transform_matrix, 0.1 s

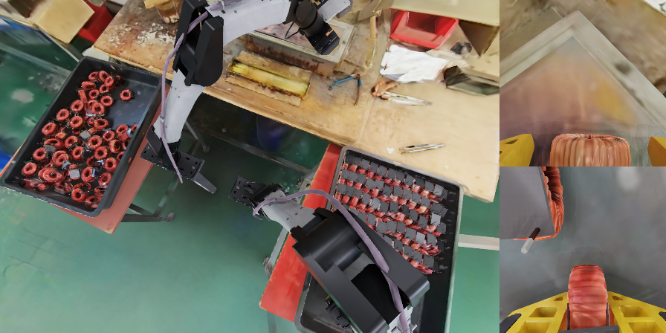R -168 -472 -6, 1 1 -100, -87 49 0, 19. L 534 -148 143, 54 -44 -72, -64 -77 0, 76. Camera -77 -168 654, 23 12 -96, 41 -91 -1
right matrix: -0.487 -0.873 0.008 -0.168 -0.873 0.487 0.013 -0.472 -0.015 -0.001 -1.000 -0.006; gripper: 0.019
left matrix: 0.553 -0.637 0.538 0.534 -0.460 -0.771 -0.440 -0.148 0.695 -0.004 -0.719 0.143; gripper: 0.076

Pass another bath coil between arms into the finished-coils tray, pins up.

right matrix: -0.487 -0.873 0.009 -0.167 -0.873 0.487 0.014 -0.471 -0.016 -0.001 -1.000 -0.006; gripper: 0.000
left matrix: 0.559 -0.635 0.533 0.534 -0.461 -0.772 -0.437 -0.147 0.689 -0.001 -0.724 0.142; gripper: 0.077
